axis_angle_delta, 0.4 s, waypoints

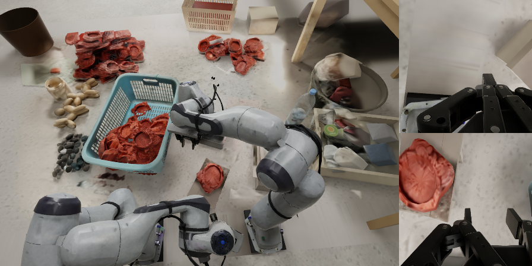R 338 49 286, -33 7 -94, 36 93 -6, 49. L -37 -51 211, 26 -3 -97, 94 26 24, 0. Camera -189 11 1248, 53 -2 -85, -8 -100 -3

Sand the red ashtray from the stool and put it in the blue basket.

right position: -8.0 -13.7 -1.0; rotation: 0.14 -0.06 0.99 18.7; gripper: 4.9
left position: 0.0 0.0 0.0; rotation: -0.69 0.52 0.51 0.1; gripper: 0.0
